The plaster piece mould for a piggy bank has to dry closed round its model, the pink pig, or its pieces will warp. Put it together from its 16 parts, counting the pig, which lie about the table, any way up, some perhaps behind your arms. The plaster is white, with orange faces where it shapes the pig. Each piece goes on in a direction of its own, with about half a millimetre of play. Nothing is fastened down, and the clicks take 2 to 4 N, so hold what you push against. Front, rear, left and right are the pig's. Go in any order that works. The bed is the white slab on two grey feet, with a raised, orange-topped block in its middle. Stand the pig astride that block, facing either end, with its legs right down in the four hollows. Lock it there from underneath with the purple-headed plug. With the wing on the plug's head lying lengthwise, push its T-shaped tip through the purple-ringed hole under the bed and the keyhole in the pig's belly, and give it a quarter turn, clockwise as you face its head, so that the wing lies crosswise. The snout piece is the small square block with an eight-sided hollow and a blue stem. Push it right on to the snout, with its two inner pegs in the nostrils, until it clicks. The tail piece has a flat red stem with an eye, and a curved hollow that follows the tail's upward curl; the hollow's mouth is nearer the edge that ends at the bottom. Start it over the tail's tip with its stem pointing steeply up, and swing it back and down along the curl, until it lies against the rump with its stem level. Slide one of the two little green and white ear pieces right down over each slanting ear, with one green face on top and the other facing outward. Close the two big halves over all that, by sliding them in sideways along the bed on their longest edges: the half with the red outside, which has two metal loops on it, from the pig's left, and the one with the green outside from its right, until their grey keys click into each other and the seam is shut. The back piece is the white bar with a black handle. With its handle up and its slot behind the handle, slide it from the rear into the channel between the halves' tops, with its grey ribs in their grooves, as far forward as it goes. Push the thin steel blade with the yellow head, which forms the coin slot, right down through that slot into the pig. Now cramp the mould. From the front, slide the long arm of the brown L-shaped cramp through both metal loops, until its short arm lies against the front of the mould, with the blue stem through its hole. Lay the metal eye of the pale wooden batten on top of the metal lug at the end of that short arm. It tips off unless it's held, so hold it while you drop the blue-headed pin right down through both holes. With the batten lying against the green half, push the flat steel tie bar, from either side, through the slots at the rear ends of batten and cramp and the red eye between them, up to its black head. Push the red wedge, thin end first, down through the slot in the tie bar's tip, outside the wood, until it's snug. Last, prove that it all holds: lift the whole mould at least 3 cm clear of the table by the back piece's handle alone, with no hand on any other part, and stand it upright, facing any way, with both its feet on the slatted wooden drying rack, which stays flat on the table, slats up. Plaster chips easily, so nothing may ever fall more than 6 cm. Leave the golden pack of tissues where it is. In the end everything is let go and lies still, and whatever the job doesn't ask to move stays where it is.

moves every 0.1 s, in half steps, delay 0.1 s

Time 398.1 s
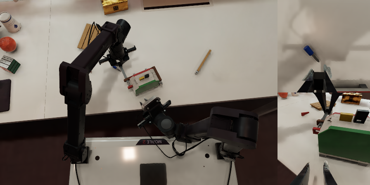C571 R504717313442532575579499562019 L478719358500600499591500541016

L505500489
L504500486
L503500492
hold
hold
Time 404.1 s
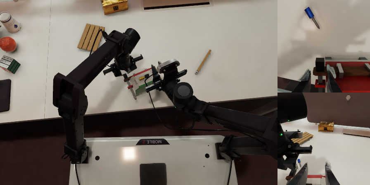C571 R517680344456518588590506544024 L485710343499600500591500541026

R511496568485508490500
R513506567480508490500
R517514567478508491500
R520516567476508490500
R524520564475508491500
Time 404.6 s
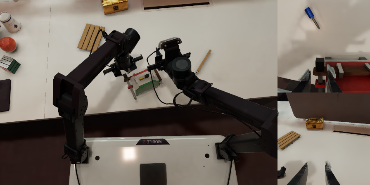C571 R522680361467533588594505534024 L485710343499600500591500541026

R526524561474508493500
R526528556474508493500
R530530554471510494500
R535532553470510495500
R535532546474510496500
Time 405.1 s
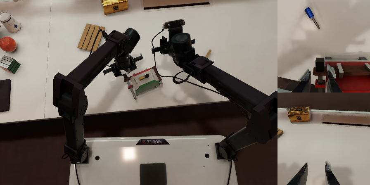C571 R532685377479554582598505521024 L485710343499600500591500541026

R538534540473510497500
R543534541471510498500
R540530534473510497500
R544534528472510499500
R550536526469512500500
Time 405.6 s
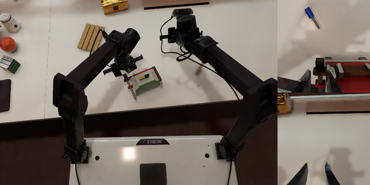C571 R541691386488568572599506511024 L485710343499600500591500541026

R543530522473510502500
R549530516473512502500
R558532517472514504500
R546528513475512503500
R551530506474512505500
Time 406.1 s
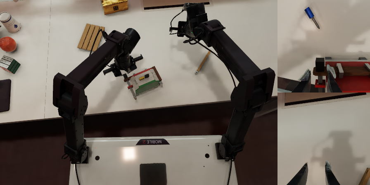C571 R556697392496582557600508496024 L485710343499600500591500541027

R556530504471514505500
R547526501475512506500
R553528495474516505500
R561528493470518507500
R543524492475514506500
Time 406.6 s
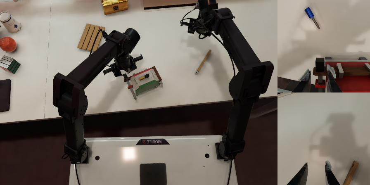C571 R568701394499590543598509483024 L485710343499600500591500541027

R546528484474516507500
R557528484471520508500
R540522485477514507500
R542528479477516507500
R548528480474520507500
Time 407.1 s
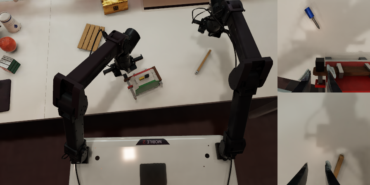C571 R581706391501596527594508468024 L485710343499600500591500541027

R531524484479514508500
R524530477478514505500
R522528476480516506500
R518530476480514506500
R510520480485510505500
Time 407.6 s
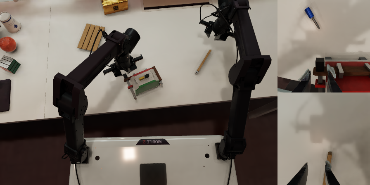C571 R588713388500599512589505455024 L485710343499600500591500541027

R505516484487508501500
R502516485487508501500
R504520482487508501500
R506518483487506501500
R507516485490506501500
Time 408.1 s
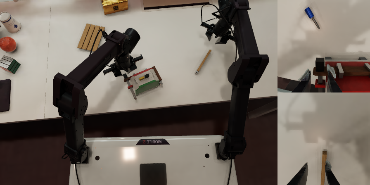C571 R590716386500600506586502449024 L485710343499600500591500541027

R508516484487506501500
R507516485487508501500
R505514484490506501500
R501508487494502501500
R500502493
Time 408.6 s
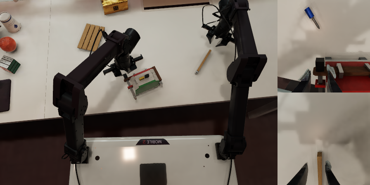C571 R591720384501600499584499446024 L485710343499600500591500541027

R498492499
R499490497
R499490497
R499494497
R498498496
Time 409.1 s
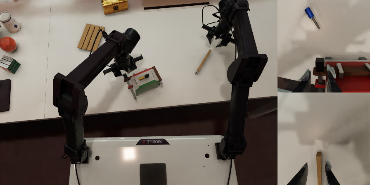C571 R591719384501600500584500446024 L485710343499600500591500541027

hold
hold
hold
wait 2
R499516502
R497530501
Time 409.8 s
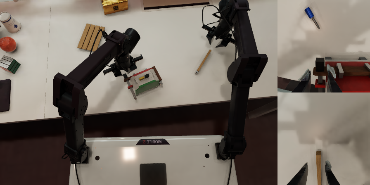C571 R591720383500600499584499446024 L485710343499600500591500541027

R498536503
R499520506
R499514506
R498514503
R498518503
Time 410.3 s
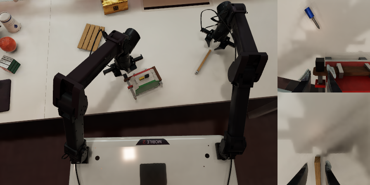C571 R591725383500600499584499446024 L485710343499600500591500541027

R498518503
R499518502
R499518502
R498512503
R498506503
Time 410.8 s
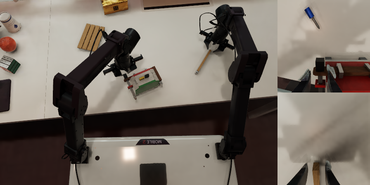C571 R591728383500600499584499446024 L485710343499600500591500541027

R498502503
hold
hold
hold
R499502502500500500475
R499502502500500500475
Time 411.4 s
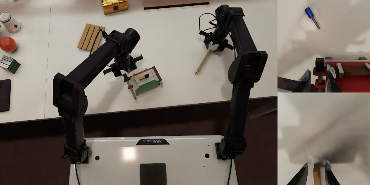C571 R591728383500600499584500446012 L485710343500600500591500541027

R500502500500500500488
R500502500498500499491
R500502500498500499491
R501504498497500501491
R501508494
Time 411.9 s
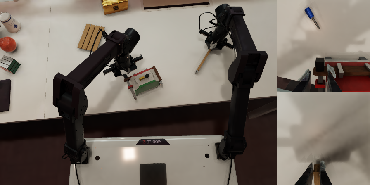C571 R590728384500600500584500446009 L485710343500600500591500541027

R502504497
hold
hold
hold
hold
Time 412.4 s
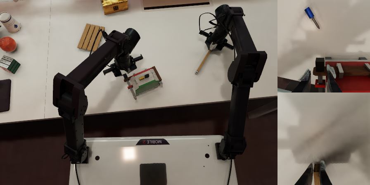C571 R591728383500600499584499446009 L485710343500600500591500541027

hold
R500480496498498499491 L499478497498506499500
R498462492496494500491 L497456493497514498500
R475450487498482499491 L493468489490522496500
R451452484498472499491 L488494485487528494500
R445458487500470500491 L487508487486526496500
R442456487503468499491 L489518488485530493500
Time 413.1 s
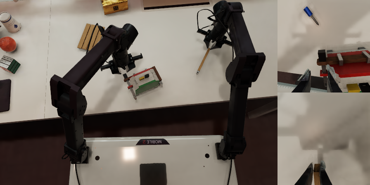C571 R583720382500600497591499458009 L483704341502600495596499528027

R441460482503464499491 L488524485484532492500
R456468484501472498491 L492520486486526492500
R449470480501468498491 L489522484486528492500
R444468477501464498491 L489524484486532489500
R457470482501472498491 L492520486487526490500
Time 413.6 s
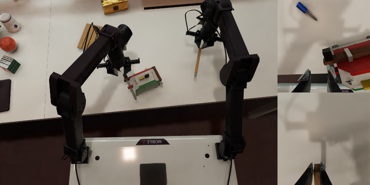C571 R571714378500600497598499481009 L480708339506599486600495506027

R453470478501470498491 L491520485487526487500
R449470473501464498491 L489520484485530486500
R463474477504472498491 L493518484489526488500
R455474474503468499491 L492518483490526486500
R449472473503464499491 L490518482487530483500
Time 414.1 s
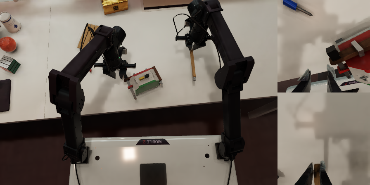C571 R559709372500600497600500505009 L478711337511597477598486487027

R462476478503472499491 L495514485489524484500
R457474471501470498491 L493516484489524484500
R453472466502464497491 L493518481489528479500
R467476474502472497491 L496514483490522482500
R458476469503468499491 L494512482491524480500
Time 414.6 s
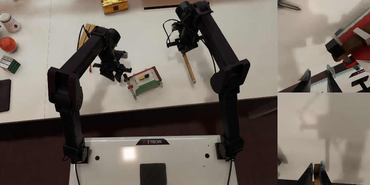C571 R548704365501600497595500530009 L475714334517593469591473470027

R454478464503462499491 L494514480492528476500
R471480475503474499491 L497512482491522480500
R461480471503470499491 L496512483492522479500
R457482464501464498491 L494512482494526472500
R450480455501456498491 L497512479492530467500
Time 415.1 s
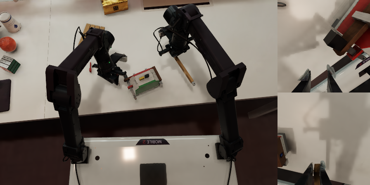C571 R539701359502600498586500552009 L473716332525589462579459455027

R443480448503452499491 L494512480493530465500
R446484450503452499491 L497510479497530463500
R449484454503454499491 L497508479498530461500
R449488454503454499491 L498506480499528460500
R453490451503454499491 L498506480499526460500
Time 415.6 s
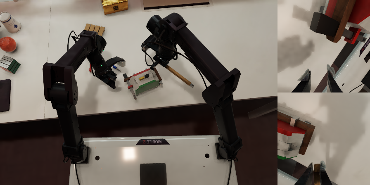C571 R525699347502600498561501579009 L471718329537581455554442439027

R454492450503454499491 L499504483502524459500
R451494453504454500491 L499504483505522458500
R453498451504454500491 L501502484508520458500
R453498451503454502491 L500500486508520458500
R454498450503454502491 L501498487510518457500
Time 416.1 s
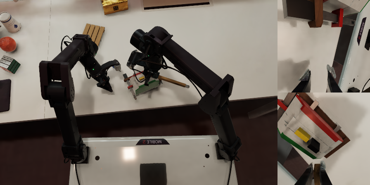C571 R513699334503600498529501596009 L469719326551572452524435428027

R455500448503454502491 L501498487511516455500
R456502446504452500491 L502498489513514456500
R457502447504452500491 L501498491515512457500
R460504447503454502491 L501496491518510457500
R461506445503454502491 L500494493519510458500
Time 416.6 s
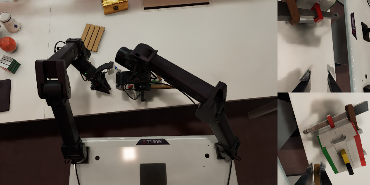C571 R503701321503600499492501600009 L467719325565561454496442419027

R460510444505456503491 L500492496521508459500
R455514444506456506491 L502492497521506459500
R470532453503464502491 L501492498522504462500
R483544466503472499491 L501494498518502467500
R493544477501480498491 L501494498515500472500
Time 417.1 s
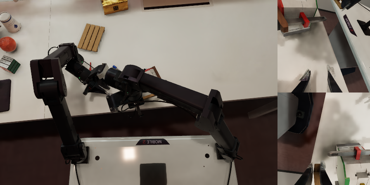C571 R496710307504600500462502592009 L465719325577549460477464410027

R491532499502490501491 L501494498513498475500
R489524514 L503494499511498479500
R491522522 L503494502510496480500
R493522519 L503494499508496484500
R493514515 L503494499504496486500
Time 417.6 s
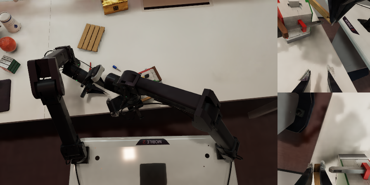C571 R495715310503600500460501591009 L465718325582545465473476407027

R494510510 L504494500503496488500
R496504507 L503496502512494481500
R498502503 L502496504521494473500
L508500503522494472500
L514502497519494477500
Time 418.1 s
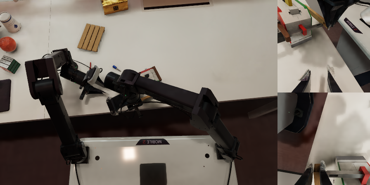C571 R494716311503600500459501591009 L465718325588537471472493404027

L515502495513494482500
L510498499507494488500
L506496501503494492500
L503496502499496494500
L503494502498496496500
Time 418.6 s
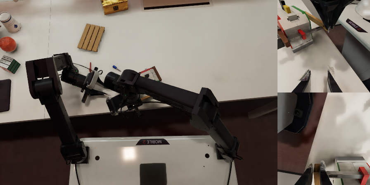C571 R494717311503600500459501591009 L466719325590535474472500404027

L503494502498496496500
L503494499496496495500
L503496499496496495500
hold
hold
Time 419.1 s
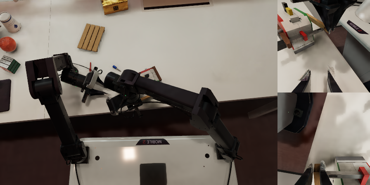C571 R494717311503600500459501591009 L466718325591533475474500403027

hold
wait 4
R500498500503498499491
hold
R498498503
R496498507
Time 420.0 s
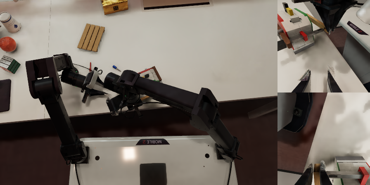C571 R494717311503600501458500591009 L467718325591532475474499403027

R496498510
R499502509
R500506512
R496506514
R495504516
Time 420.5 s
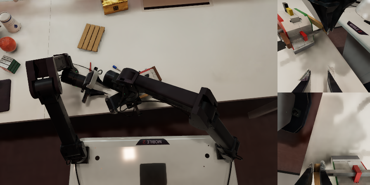C571 R492716313502600502458499591009 L467718325591532475474499403027

R497504508
R503506502
R503506499
R503506499
R502506501
R502506501
R502504501
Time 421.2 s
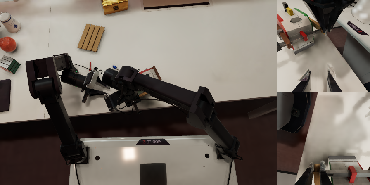C571 R492716314502600502458499591009 L467718325591532475474499403027

hold
hold
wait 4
R497500505
R495500511
R495500516
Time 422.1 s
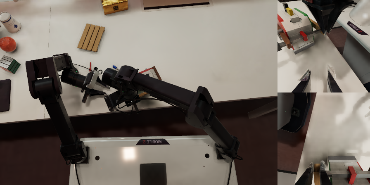C571 R492716316503600502458500591009 L467718325591532475474499403027

R496500510
R497500508501500503491
R496500510
R494500513
R495498508
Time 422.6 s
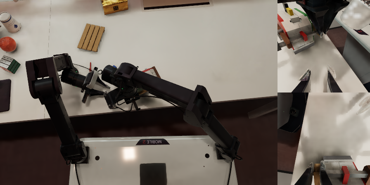C571 R491716319502600502459499591009 L467718325592532475474499403027

hold
hold
hold
L505504522499496506478
L510508544496494510478
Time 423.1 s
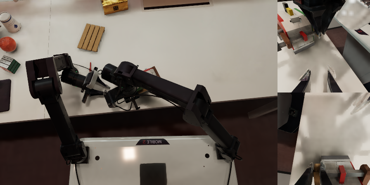C571 R491716319502600502459499591009 L466718326591533476475499403016

L517510567498492511489
L523508573498492511500
L520504562499492509500
L526498561503494507500
L527496559504494505500
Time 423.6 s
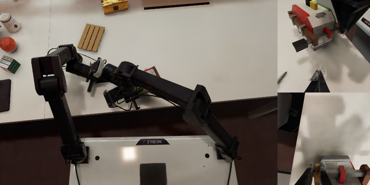C571 R491716319502600502458499591009 L471720340589540480479497402001

L523494557505494503500
L524492545503494502500
L522492537
L519492533503496502500
L515494528
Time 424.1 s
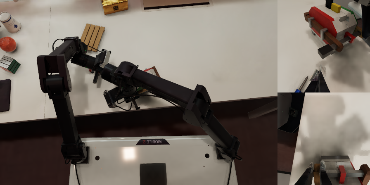C571 R491716319502600502458499591009 L476718350589543483482499402001

L509496520
L511496509
L514496504
L518494502503498499500
L518488502
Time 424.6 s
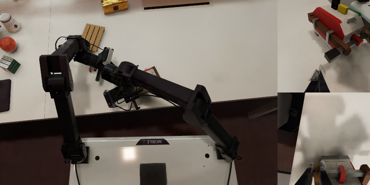C571 R491716319502600502458499591009 L478719351589543483483497402001

L518486504506496499500
L513488506506496499500
L506490509506498499500
L504490509
L503490507
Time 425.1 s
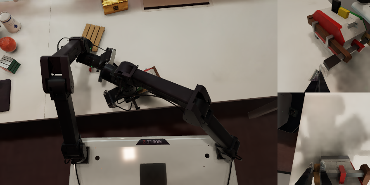C571 R491716319502600502458499591009 L481718350589544484484498401001

L503492507
L503492507
L501492506
L501494506
L501498503
hold
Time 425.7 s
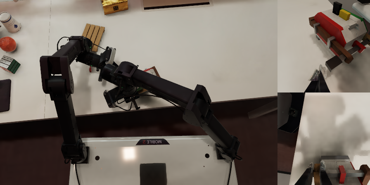C571 R491716319502600502458499591009 L481717351589543486484500401001

hold
hold
L505498492
L508498484
L508498486
L506500490
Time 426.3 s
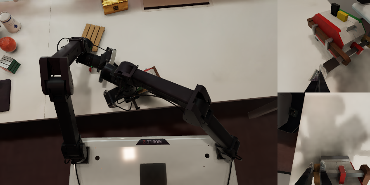C571 R491716319502600502458499591009 L482717349589543486484500401001

L505502489
L506502487
L507502488
L508500486
L507500485
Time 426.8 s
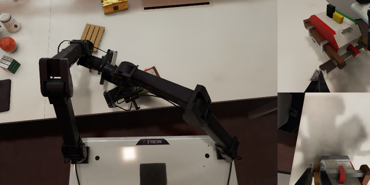C571 R491716319502600502458499591009 L483717346589543486484500401001

L504502490
hold
hold
hold
L502502497
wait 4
L496500507
L492500514498502499500
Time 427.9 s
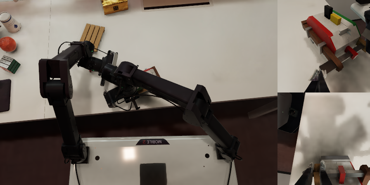C571 R491716319502600502458499591009 L483716346589543486485500401001

L489502517
L489504517
L488502519
L489502521
L489502521
